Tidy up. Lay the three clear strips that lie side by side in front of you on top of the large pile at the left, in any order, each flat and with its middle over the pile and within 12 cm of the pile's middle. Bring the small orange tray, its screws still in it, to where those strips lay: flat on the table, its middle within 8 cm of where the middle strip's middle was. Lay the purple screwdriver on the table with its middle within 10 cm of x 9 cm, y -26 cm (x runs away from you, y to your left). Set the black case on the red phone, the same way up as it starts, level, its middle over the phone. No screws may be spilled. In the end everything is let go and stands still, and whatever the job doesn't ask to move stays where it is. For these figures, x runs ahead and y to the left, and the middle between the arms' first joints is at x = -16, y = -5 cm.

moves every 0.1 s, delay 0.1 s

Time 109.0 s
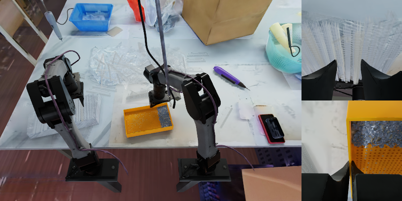C557 R505705373501600497518497402002 L410689365497600502597503523039

R496501499 L497503498499497499490
R497500498 L498501498
R497499498 L498501498
R497499498 L498501498
R498499498 L498501498
R498499498 L498501498
R497499498 L498500498
R497499498 L498500498
R498499498 L498501499
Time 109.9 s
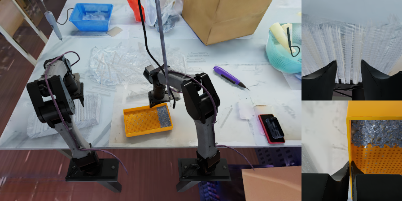C557 R505706373500600497518497402002 L410690365497600502597502524039

R498499498 L498501499
R498499498 L498500498
R498499498 L498501498
R498499498 L498501499
R497499498 L498501498
R498499499 L498501498
R498499500 L498501498
R498499500 L498501498
R498499500 L498501498
R498498500 L498501498
R499498500 L498501498
R498498500 L498501498
R498498500 L498501498
R498499500 L498501498
R498498501 L498501498
R499498500 L498501498
R498498500500500501540 L498500498500498500517
R498497501500500501540 L498500498500498500517
R499483501500500501540 L498493498499498500515
R499468501501500500540 L496486498
R499454506505496500533 L495484500
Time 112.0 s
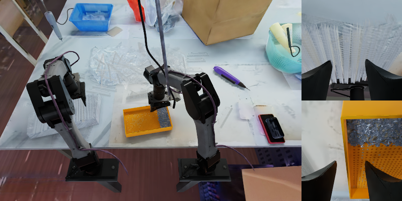C557 R506704370502600492518491402066 L411689364500600499597501526055

R497444514511492501514 L494481506503500503500
R499448514512491502500 L495484507504500503500
R512455519515485500500 L495484505503500503500
R526463522517481497500 L496481505503500503500
R538471525517478495500 L495480506503500503500
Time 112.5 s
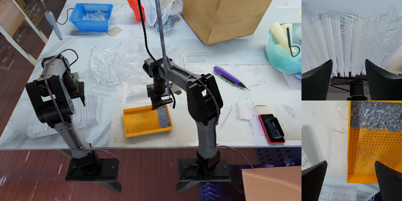C557 R507692372502600499530499405079 L411686364500600499597501526055

R548477527517479494500 L495481506504500503500
R544484521514482494500 L495483506504500503500
R544488517512481493500 L496483505503500503500
R544489518512480493500 L496482505503500503500
R538488515511484494500 L495483505504500503500
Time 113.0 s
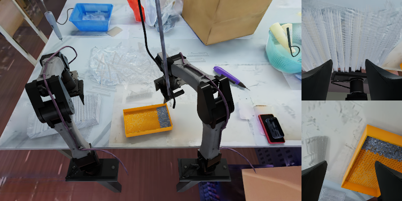C557 R520689382503599516550512414079 L411683364500600499597501526055

R541487515511483493500 L496484505504500503500
R542487517512482493500 L496482505503500503500
R536487514510486494500 L496483505504500503500
R538487513510485493500 L495483506504500503500
R540487515512483493500 L496483504503500503500
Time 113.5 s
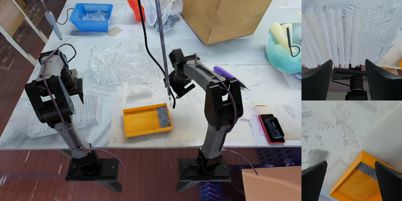C557 R533688388504596526565518426079 L411681364500600499597501526055

R545487518513481493500 L496481505504500503500
R547486517513480493500 L496482506504500503500
R543486515512479493500 L496482506503500503500
R541487514511479494500 L496482506503500503500
R539487514511478494500 L497483507503500503500
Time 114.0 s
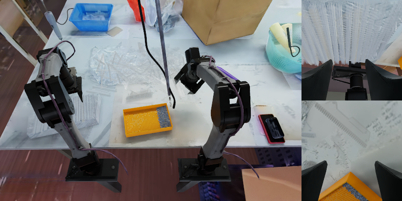C557 R549687396503591540579523443079 L410677365499600500597501526055

R539487515512478494500 L497485506503500502500
R538486514512478494500 L497485507503500502500
R538486514512479494500 L498486507502500502500
R538487515512479494500 L498486508502500502500
R537488515512478494500 L499487508502500502500
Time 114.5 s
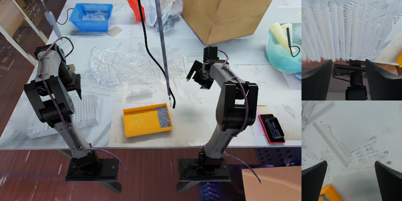C557 R565685403498585552590524464079 L410674366499600500597501526055

R537491516512478494500 L499487509503500502500
R538493518512477494500 L500487510503500502500
R539494520512477494500 L500487510502500502500
R540490524513477494500 L501487510
R527485522512482495500 L500489508502500502500
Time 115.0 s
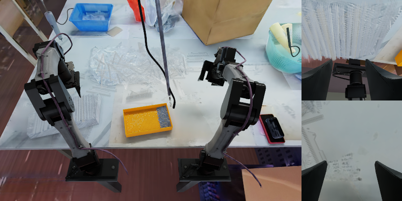C557 R580687407489580559597522488079 L409672368499600500596501527055

R528482523514481495500 L501489509503500502500
R532483524515480495500 L502489510502501502500
R530484522513483495500 L502490509502501502500
R534486521513483495500 L502490510502501502500
R535484523515481495500 L502490510502501502500
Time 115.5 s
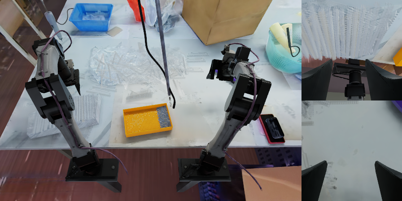C557 R590686413481574565598519508079 L409670370499600500596501527055

R532485521514482495500 L502490511503501502500
R535487519514482495500 L503490511502501502500
R536486521514480494500 L504490512
R534485521514481495500 L503491512502501502500
R536486520515481494500 L503493513502501502500
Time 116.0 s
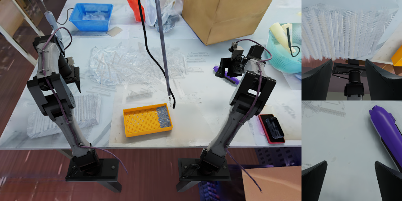C557 R604685420470567568595513529079 L410669373499600500596501527055

R534486520516481494500 L503495513502500502500
R533486519516482494500 L504496513502500502500
R524487514513486495500 L504496510
R517493512512489496500 L503499507502501502500
R513496511511491497500 L502502506503501502500
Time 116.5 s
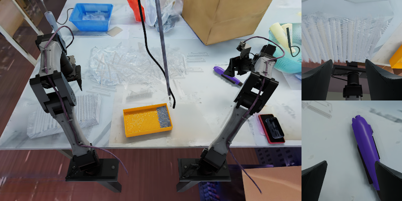C557 R613685425461561569589505546079 L410670376499600500596501527055

R511500509509492498500 L502505504
R512502506507494498500 L504506501
R512500505506495498500 L504503500
R512497505506496498500 L504501501
R512496506507496499500 L504500501
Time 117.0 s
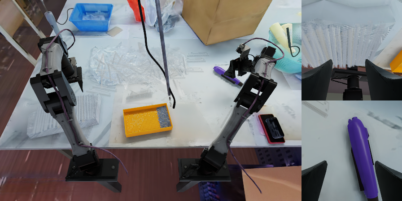C557 R615689427457559568585502552079 L410674377499600500596501527055

R511497505506497499500 L504500501
R511498504506497499500 L504500501
R509496503505498500500 L504497501
R509493502505498500500 L504495501
R508491502504499500500 L504493501
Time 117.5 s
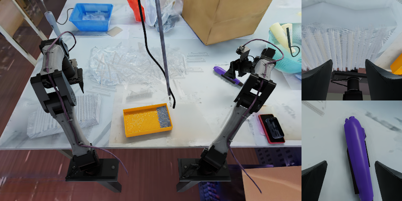C557 R616691428455558568584500555079 L410677377499600500596501527055

R508490502504499500500 L504493501
R508491501504499500500 L504494501
R508492501504499500500 L504494501
R507493501504499500500 L504493501
R508493501504499500500 L504493501
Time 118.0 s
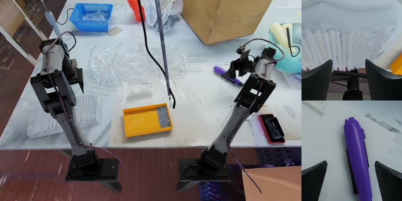C557 R616690428455558568583500555079 L410677377499600500596501527055

R508493501504500500500 L504493501
R507493501503500500500 L504493501
R507493500503500500500 L504493501
R508493501503500500500 L504493501
R507493501503500500500 L503493501
R508493501503500500500 L501493500
R507493501503500500500 L499494500
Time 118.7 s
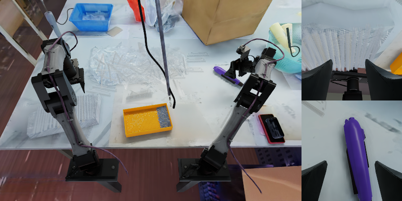C557 R616690428455557568583500555079 L411677377499600500596501526055

R507493501503500500500 L499494500
R508493501503500500500 L499494500
R508493501503500500500 L499494500
R508493501503500500500 L499494500
R508493501503500500500 L499494500
R507493501503500500500 L500495500
R506494500503500500500 L500497500
R504496500
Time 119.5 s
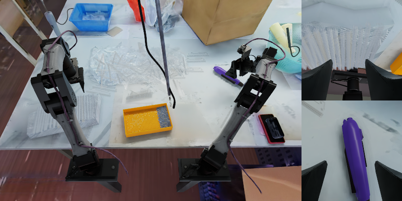C557 R618689428456557569584499555079 L411675377498600502596502526055

R502496500
R501496501
R501497501
R502504502
R503512503
R503520503
R502528501500498501500
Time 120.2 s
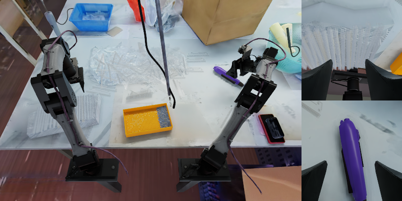C557 R619690430456555571584496555079 L411675377498600502596502526055

R500531499498498502500
R501528500
R502519501
R503511502
R503507502
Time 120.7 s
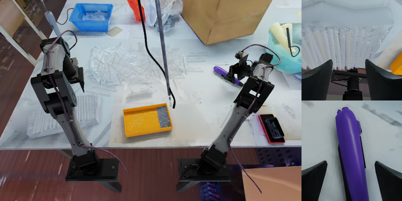C557 R619700430455557569583499556079 L411675377498600502596502526055

R502509502
R502512501
R501513501
R501510500
R501506500
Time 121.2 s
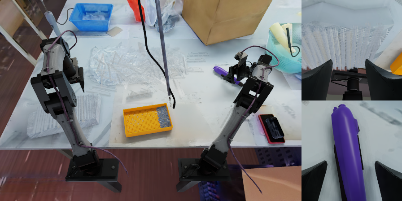C557 R619703431455556569583498556079 L411675377498600502596502526055

R500504499
R500504499
R500504499
R500504499
R500505499
R500505499
R500505499
R500505499
R500504499
R499505498
R500505498
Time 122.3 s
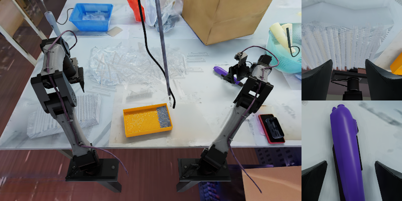C557 R619703431455556569583498556079 L411675377498600502596502526055

R500505498
R499505498
R500505498
R500505498
R500505498
R500504498
R500504498
R500503498
R500503498
R499504498
R499504498
R499504498
R499503498
R499503498
R499503498500500501460
R499503498500500501460
R500502498500500501460
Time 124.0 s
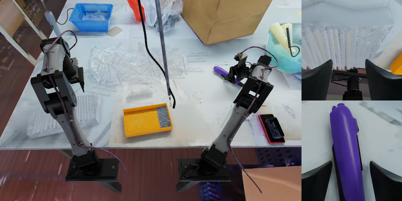C557 R619704431454556569583498556041 L411675377498600502596502526055

R500500499500500500460
R500500499500500500466
R500500499500500500469
R500500499500500500469
R500500499500500500469
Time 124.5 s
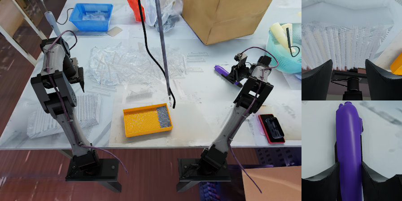C557 R619704431454555570583498556032 L411675377498600502596502526055

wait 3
R500499499
hold
hold
R500484499
R500470499
R495452492500499499490
R491435490503498497490
R485436484507497495490
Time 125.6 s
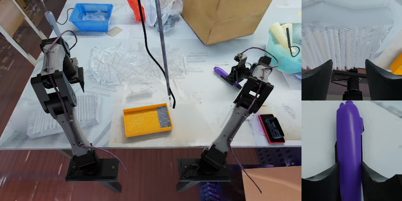C557 R616704426451559564582507557032 L411675377498600502596502526055

R479438479510496494490
R475441478512496495490
R482446488512496495490
R480451487511496496490
R477456484511496496490
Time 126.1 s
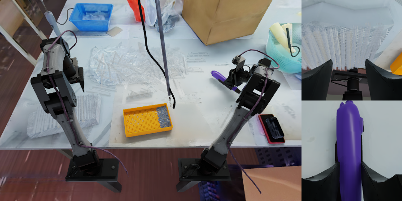C557 R608698414451560563581506558032 L411675377498600502596502526055

R471457478510496497490
R481455490511496497490
R481455490511496497490
R477459487511495497490
R470461479510495498490
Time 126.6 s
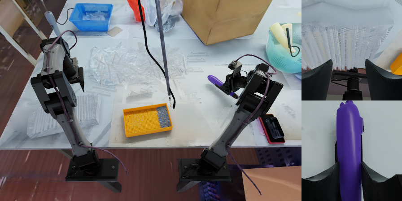C557 R600697402449561561580506560032 L411675377498600502596502526055

R469461480511495497490
R468461480512494497490
R467463481511494498490
R466466481511494498490
R466468480511494499490
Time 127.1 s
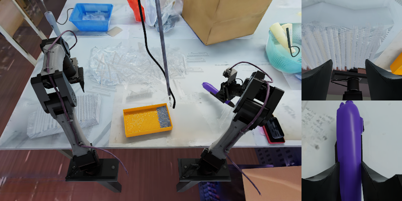C557 R589695388449561561579505562032 L411675377498600502596502526055

R466469479511494499490
R466470480511493499490
R466471480511493499490
R465473480510493500490
R465474479510493500490
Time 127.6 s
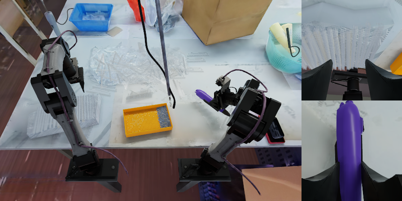C557 R577694374447561559576504564032 L411675377498600502596502526055

R466476478510494500490
R465477477509494500490
R474478487509494501490
R474484487508494501490
R472490483507494502490
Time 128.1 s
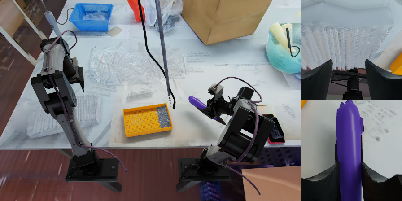C557 R567692363446560559574501567032 L411675377498600502596502526055

R468493478507494502490
R476489488508495501490
R484495498508496501490
R490500504508496501490
R491504504506497502490
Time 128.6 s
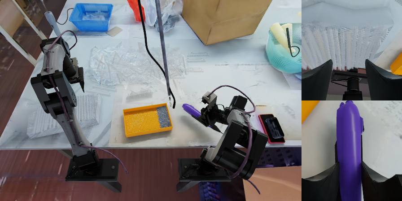C557 R560697356445559559572498570032 L411675377498600502596502526055

R490504503504497503490
R491501504504497503490
R492499505504497503490
R492497505504497503490
R492497506504497503490
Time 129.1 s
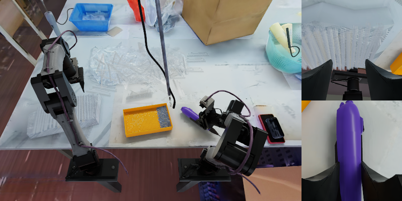C557 R559702354445559558572498570032 L411675377498600502596502526055

R492497506504497503490
R493497506504497503490
R493494506504497503490
R493494504503497503490
R494494504503498503490
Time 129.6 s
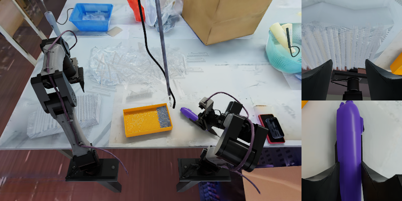C557 R558704355444558559571498570032 L411675377498600502596502526055

R494494504503498503490
R494494503502498503490
R494494503502498502490
R494494503502498502490
R494494503502498502490
R494494503502498502490
R494494503502498502490
R494494503502498502490
R495494503502498502490
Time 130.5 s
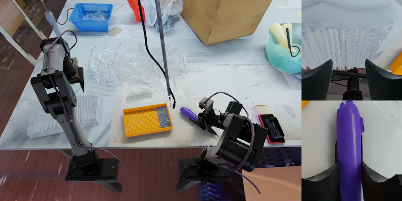C557 R558704355443557559570497571032 L411675377498600502596502526055

R497494503502499502490
R498494503
R498494503
R498494503
R498494503
R498494503
R498494503
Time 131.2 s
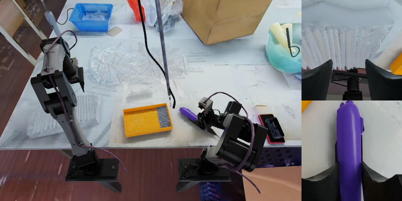C557 R557704355442557558570498571032 L411675377498600502596502526055

R499495503
R500496503
R501496503
R501496503
R501496503
R501496503
R501496503
R501496503502499499533
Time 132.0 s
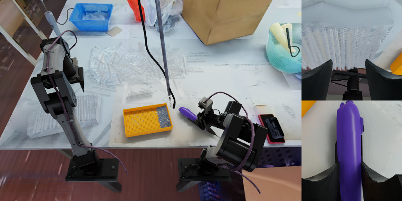C557 R556703355441556558570499571032 L411675377498600502596502526055

R501496503502499499533
R502483503501500499527
R504473501
R509459504500501496500
R513451506501501495500
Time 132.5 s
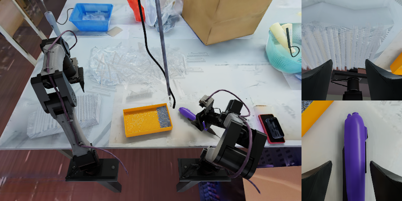C557 R554694354438553558569501573063 L411675377498600502596502526055

R519458506501501495500
R525467506502502494500
R530479505501502493500
R532485504501501493500
R536487503500500494500
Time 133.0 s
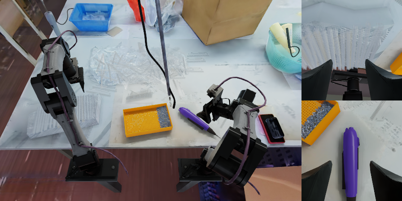C557 R560678356438552559570501572063 L411675377498600502596502526055

R538487503501499493500
R530493504502499492500
R520500503502498492500
R512504499500499494500
R511505498498500496500
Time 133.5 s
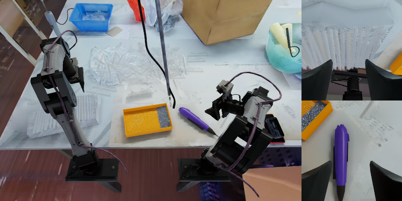C557 R567673357439551560569497572063 L411675377498600502596502526055

R511505498497501496500
R510506498496501496500
R510506498496501497500
R510506498496501497500
R510506498496501497500
R510505498496501497500
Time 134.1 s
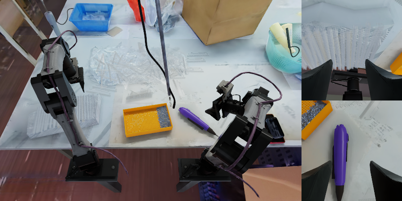C557 R567673357439551560569497573063 L411675377498600502596502526055

R510505498496501497500
R509505498497501496500
R508506498497501496500
R508506498497501496500
R508506497497501496500
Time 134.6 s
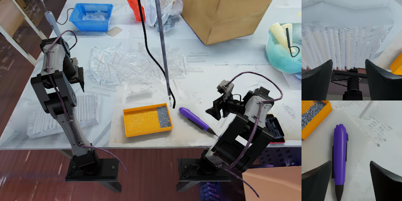C557 R567673357439551560569497573063 L411675377498600502596502526055

R507506497496501497500
R508506498497501496500
R508506498497501496500
R508506497497501496500
R507506497496501497500
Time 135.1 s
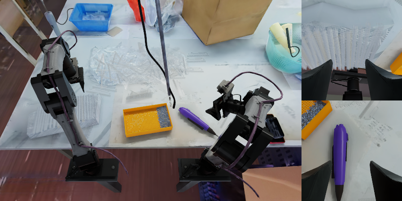C557 R567673357439551560569497573063 L411675377498600502596502526055

R508506498497501496500
R508506498497501496500
R507506497497501497500
R507506497496501497500
R508506498497501496500
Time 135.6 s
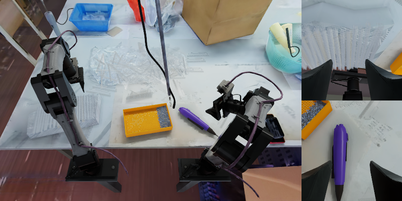C557 R567673357439551560569497573063 L411675377498600502596502526055

R507506498497501496500
R507506497497501497500
R507506497496501497500
R507506497496501497500
R507506498497501496500
R507506498497501496500
R507506497496501497500
R507506497496501497500
R507506498497501496500
R507506498497501496500
done
